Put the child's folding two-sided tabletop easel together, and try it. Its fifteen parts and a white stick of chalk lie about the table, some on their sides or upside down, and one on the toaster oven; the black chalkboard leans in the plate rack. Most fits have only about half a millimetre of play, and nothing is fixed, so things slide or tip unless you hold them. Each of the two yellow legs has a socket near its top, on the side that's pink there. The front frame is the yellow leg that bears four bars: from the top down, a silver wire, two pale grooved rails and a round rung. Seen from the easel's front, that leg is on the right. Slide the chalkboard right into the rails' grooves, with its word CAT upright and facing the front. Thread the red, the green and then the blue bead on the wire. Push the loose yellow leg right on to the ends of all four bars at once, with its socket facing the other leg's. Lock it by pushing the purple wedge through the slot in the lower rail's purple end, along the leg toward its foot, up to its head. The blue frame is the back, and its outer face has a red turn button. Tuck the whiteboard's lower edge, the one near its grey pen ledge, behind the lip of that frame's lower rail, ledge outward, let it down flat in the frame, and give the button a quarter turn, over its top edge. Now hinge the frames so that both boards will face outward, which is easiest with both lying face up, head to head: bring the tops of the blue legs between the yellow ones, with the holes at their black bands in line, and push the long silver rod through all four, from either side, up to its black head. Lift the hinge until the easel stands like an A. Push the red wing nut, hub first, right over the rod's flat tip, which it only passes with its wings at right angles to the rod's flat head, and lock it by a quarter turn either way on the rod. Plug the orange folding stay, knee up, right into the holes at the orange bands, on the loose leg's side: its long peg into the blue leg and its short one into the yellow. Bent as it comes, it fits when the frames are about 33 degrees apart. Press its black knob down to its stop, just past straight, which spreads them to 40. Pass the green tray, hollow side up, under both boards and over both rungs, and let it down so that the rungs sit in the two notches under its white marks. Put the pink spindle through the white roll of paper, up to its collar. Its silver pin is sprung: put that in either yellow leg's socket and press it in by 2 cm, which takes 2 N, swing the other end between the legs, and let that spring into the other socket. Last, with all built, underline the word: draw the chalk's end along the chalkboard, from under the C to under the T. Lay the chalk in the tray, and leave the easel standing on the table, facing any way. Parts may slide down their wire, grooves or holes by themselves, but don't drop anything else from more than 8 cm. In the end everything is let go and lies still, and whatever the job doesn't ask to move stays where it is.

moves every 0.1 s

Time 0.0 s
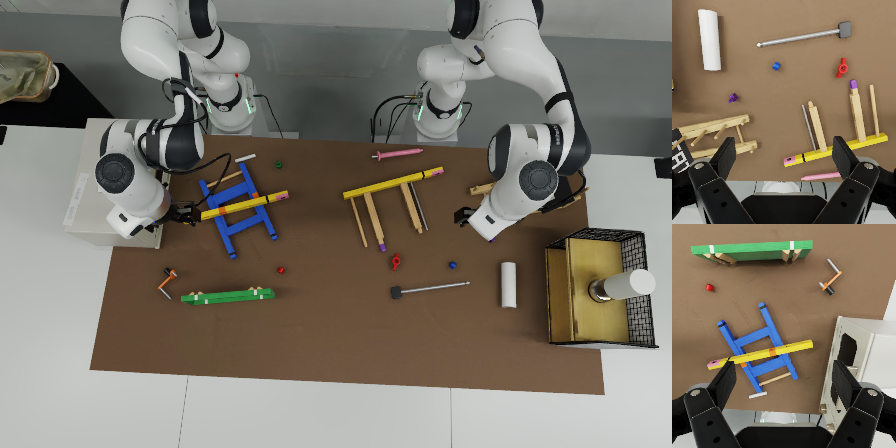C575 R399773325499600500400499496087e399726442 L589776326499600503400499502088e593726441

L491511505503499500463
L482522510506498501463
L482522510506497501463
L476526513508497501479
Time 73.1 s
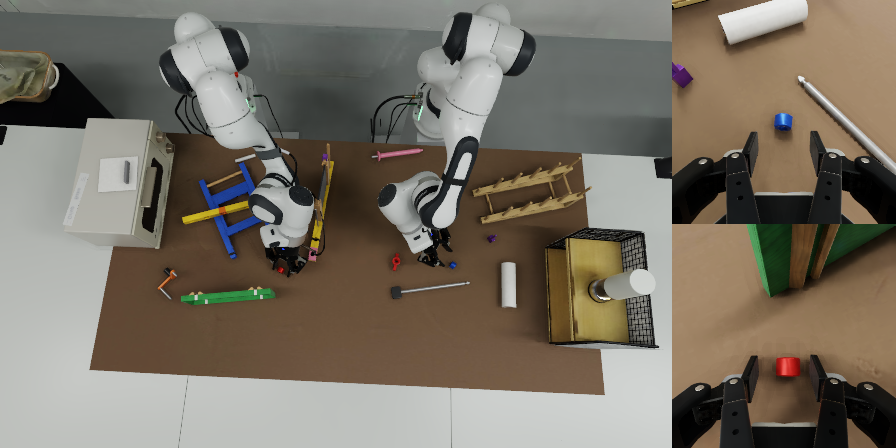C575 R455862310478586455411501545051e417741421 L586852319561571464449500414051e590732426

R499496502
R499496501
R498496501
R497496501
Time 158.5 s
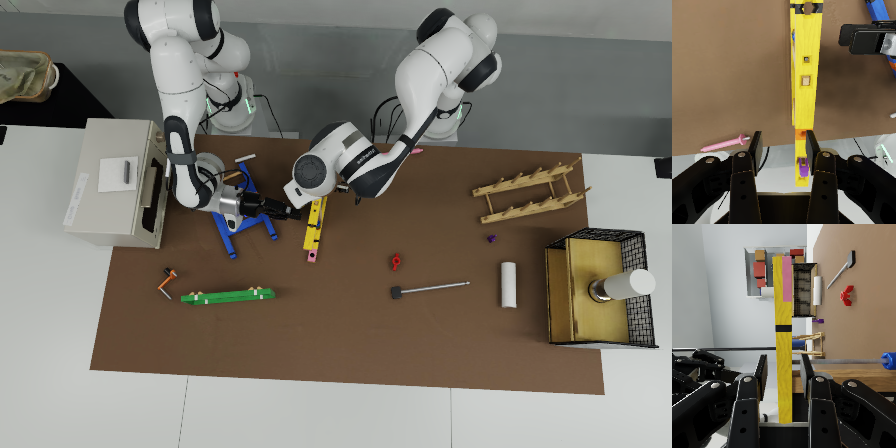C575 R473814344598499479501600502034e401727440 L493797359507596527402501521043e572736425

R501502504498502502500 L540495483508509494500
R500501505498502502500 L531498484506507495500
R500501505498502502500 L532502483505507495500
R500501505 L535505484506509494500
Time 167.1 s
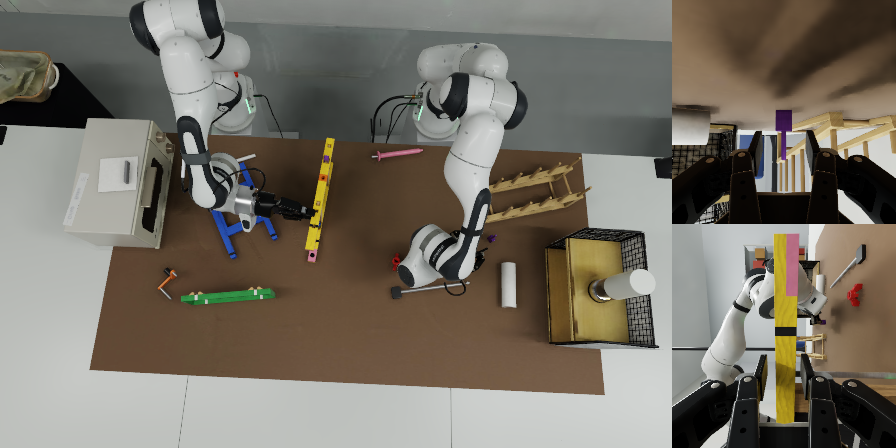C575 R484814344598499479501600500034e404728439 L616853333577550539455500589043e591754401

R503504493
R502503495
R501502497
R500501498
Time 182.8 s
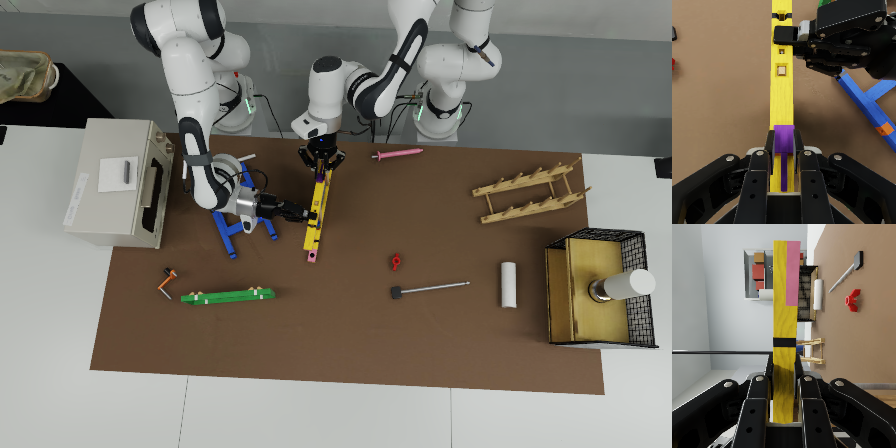C575 R485814342597500477500600499019e404728438 L487810371492586451401500516019e577726481

R500502501 L502500501
R500502501
R500502501
R499502501
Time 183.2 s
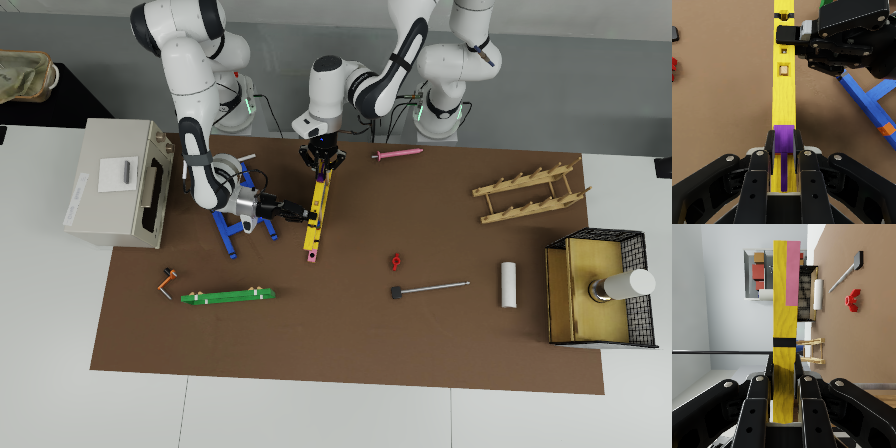C575 R485814342597500477500600499019e404728438 L488810371492586450401500516019e577726481

R500502501
R499502501
R500502501 L500501501
R500502501 L500502501
R499502501 L500503502
R500502501 L500504502
R500502501 L501504505
R499502501 L501504507
R499502501 L501503510
R499502501 L501503512
R499502501 L501503515
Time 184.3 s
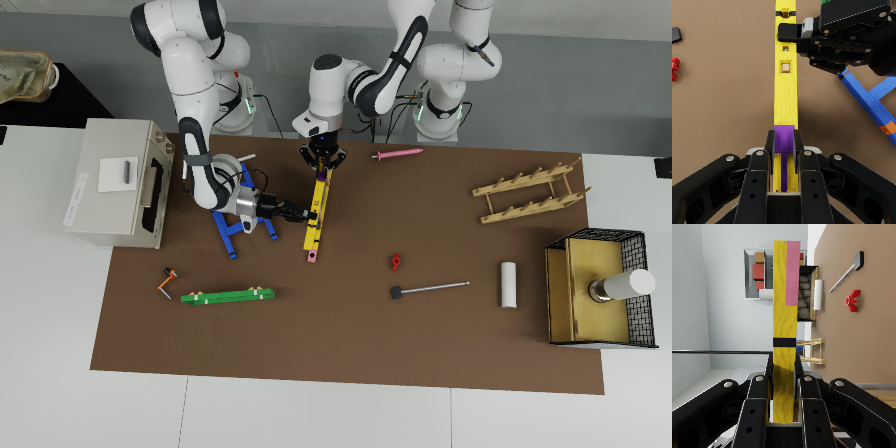C575 R485814342597500477500600499019e404728438 L488810372493586449401501516019e577726483

R499502501 L501504518
R499502501 L501503521
R499502501 L502503523
R499502500 L503504524
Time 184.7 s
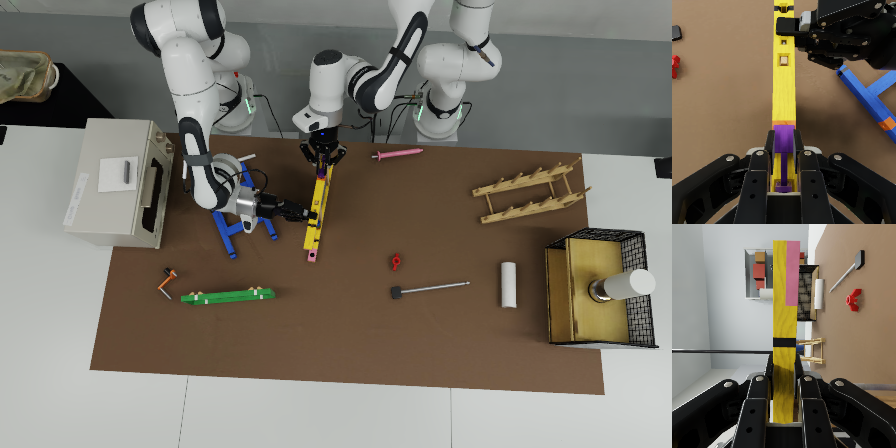C575 R485814342597499477500600499019e404728438 L488810375493585448401501516019e578727486

R499502500 L504503523
R499502500 L504503521503500501490
R499502500 L503503519503500501490
R499502500 L503503518504500501490
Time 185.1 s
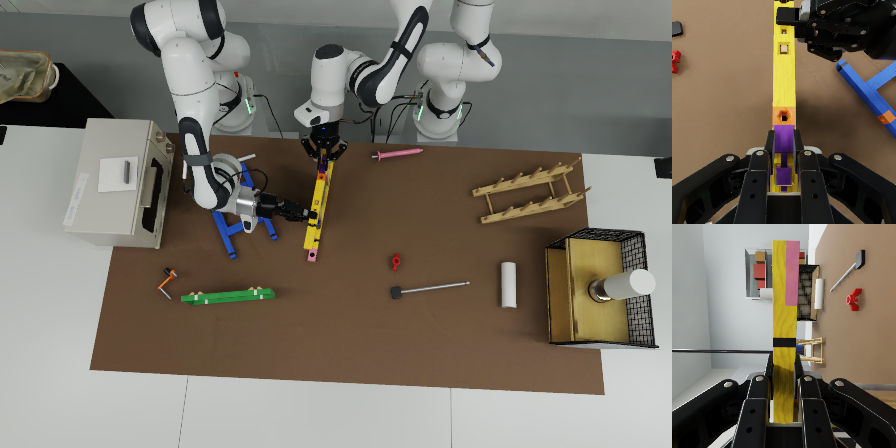C575 R485814342597499477500600499019e404728438 L489810378492585448401501516019e579728489

R499502499 L503503519504500500490
R499502499 L503503518503500500490
R499502499 L503503517503500500490
R499502499 L502503515504500500490
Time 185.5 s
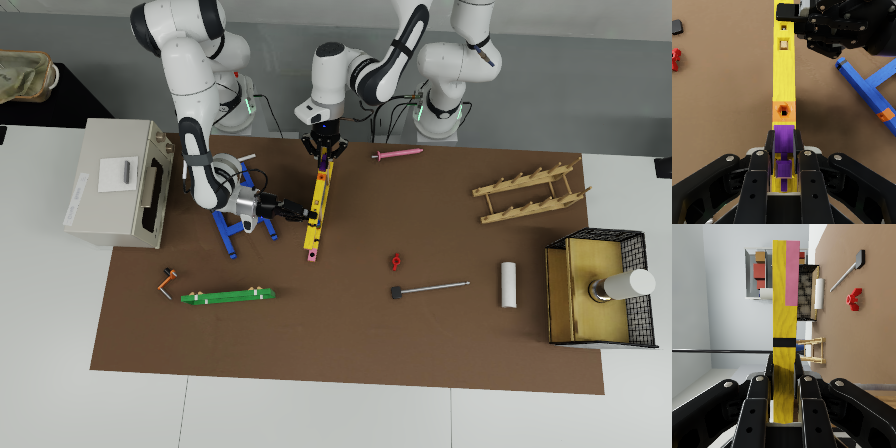C575 R485814342597499477500600499019e404728438 L489810380492585448401501516019e580728491

R499502499 L502503514504500500490
R499502499 L502503513504500500490
R499502499 L502503512504500500490
R499502499 L502503511503500500490
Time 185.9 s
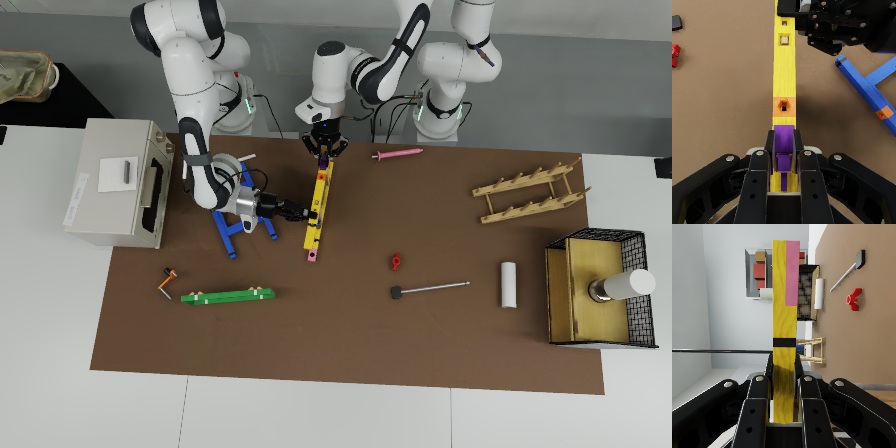C575 R485814342597499477501600499019e404728438 L489810381492585449401500515019e580728492

R499502499 L501503509
R499502498 L501503507
R498502498 L500503506
R498502498 L500503506
R498502498 L500503506
R498502498 L500503506
R498502498 L500503506
R498502498 L500503506
R498502498 L500503506
R498502498 L500503506
R498502498 L500503506
R498502498 L500502506
R498502498 L500501506
R498502498 L499502506
R498502498 L499502506
R498502498 L499503506
R498502498 L499504506
R498502498 L500504506
R498502498 L501504506
R498502498 L502503506
R498502498 L502502506
R498502498 L501503506
R498502497 L500503506
R498502497 L500503505
R498502497 L500503505
R498502497 L500503505
R498502497 L500503505
R498502497 L500503505
R498502497 L500503505
R498502497 L500503505
R498502497 L500503505
R498502497 L500503505
R498502497 L500503505
R498502497 L500503505
R498502497 L500503505
R498502497 L500503505
R498502497 L501502507
R498502497 L501501510
R498502497 L501501510
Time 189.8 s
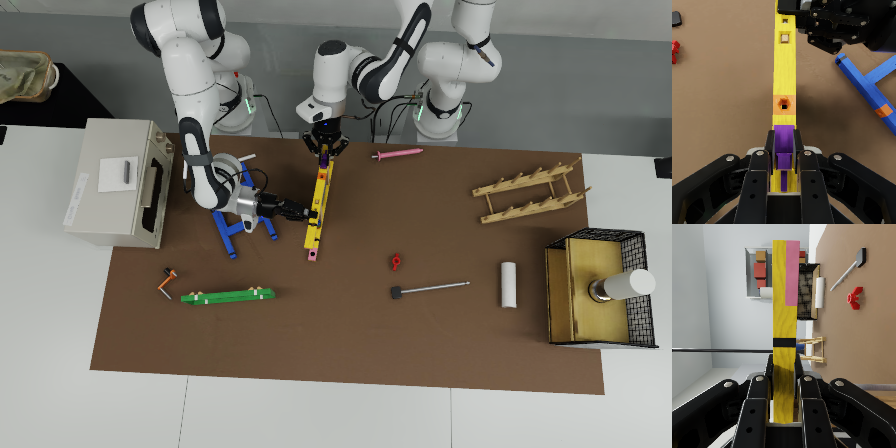C575 R485814343597499478501600499019e404728438 L490810382492586449401499515019e581728492

R498502497 L501501509
R497502496 L501501508
R497502496 L501501508
R497502496 L500501508
R497502496 L500501508
R497502496 L500501508
R497502496 L500501508
R497502495 L500501508
R497502495 L500501508
R497502495 L500501508
R497502495 L500501507
R497502495 L500501507
R497502495 L500501505
R497502495 L500500502
R497502495 L500500502502501498514
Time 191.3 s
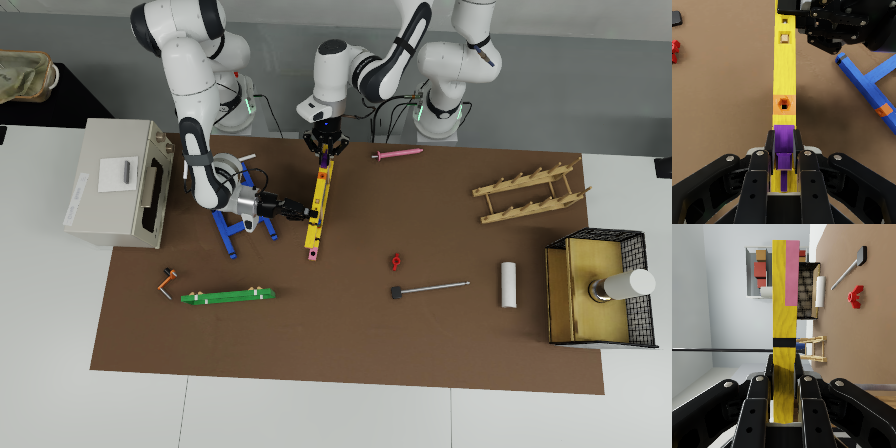C575 R485814343598499478501600499019e404728438 L490810382492586449401499515019e581728492

R497502495 L500500502502501498510
R497502495 L500500502502501499510
R497502495
R497502495 L497495495
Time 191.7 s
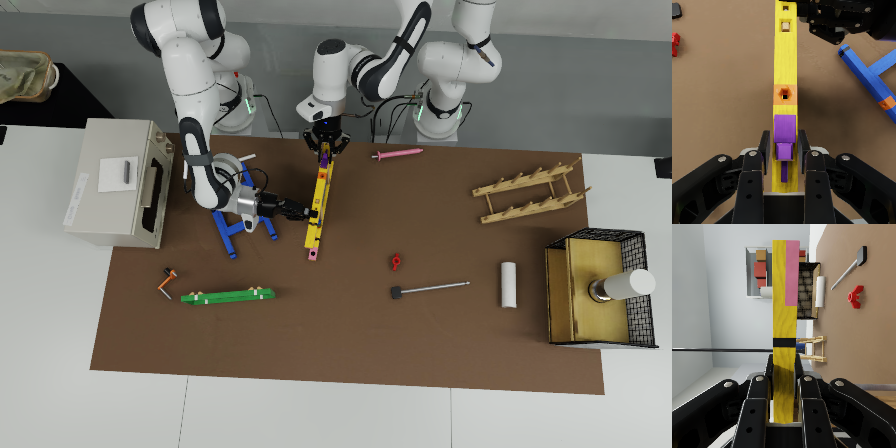C575 R485814343598499478501600499019e404728438 L490811384493587451401500515029e581728493

R497502495 L498495493
R497502495 L498495494
R497502495 L497496495
R497502495 L497496495
